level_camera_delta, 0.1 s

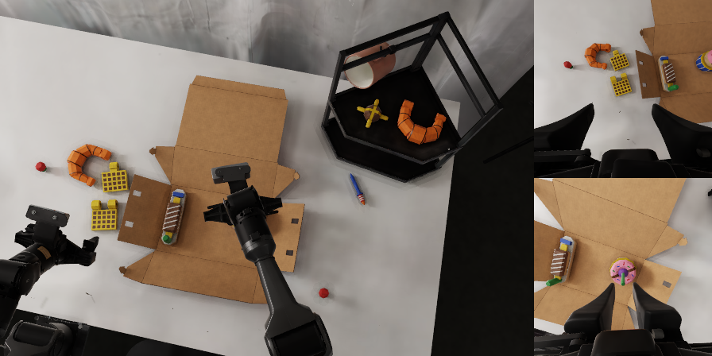R -53 1140 254, -4 98 17, 98 0 19, 30. L -416 1110 192, 14 87 48, 96 0 -28, 97. Camera 1272, 0 96 28, 100 0 0

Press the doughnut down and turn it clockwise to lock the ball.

R500509503500500500499 L500500500500500500501
